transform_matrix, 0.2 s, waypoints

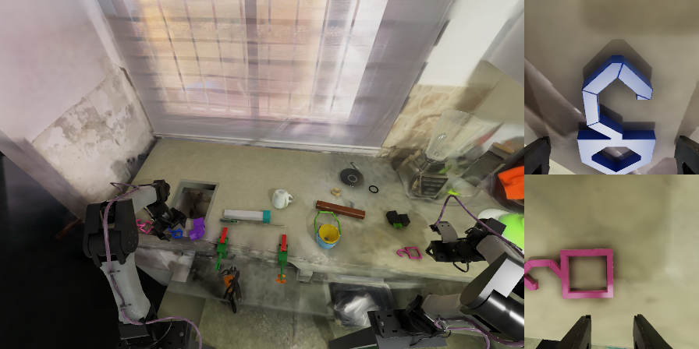R 202 -556 75, 34 -1 -94, -4 -100 0, 24. L 349 402 14, -13 -13 -98, 74 -67 -1, 70. Camera -79 64 875, 64 -3 -77, -4 -100 0
right matrix: 0.939 -0.039 0.342 0.202 -0.038 -0.999 -0.010 -0.556 0.342 -0.004 -0.940 0.075; gripper: 0.024
left matrix: 0.661 0.740 -0.127 0.349 0.729 -0.673 -0.128 0.402 -0.181 -0.008 -0.984 0.014; gripper: 0.070

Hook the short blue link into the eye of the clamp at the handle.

left gripper: 0.030
